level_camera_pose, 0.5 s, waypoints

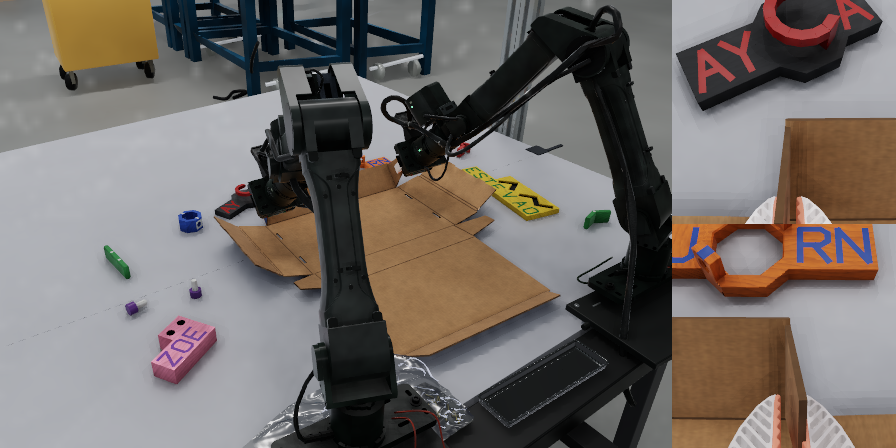R 137 570 1194, -40 67 62, 85 1 53, 8. L -135 572 1033, -37 67 64, 86 -1 51, 7. Camera 625, 0 51 86, 100 0 0
R534643549460567562585501553008 L466643508463567564586499551007

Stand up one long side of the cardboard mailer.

R534642549461566565586500551020 L467642508461566564586500552020
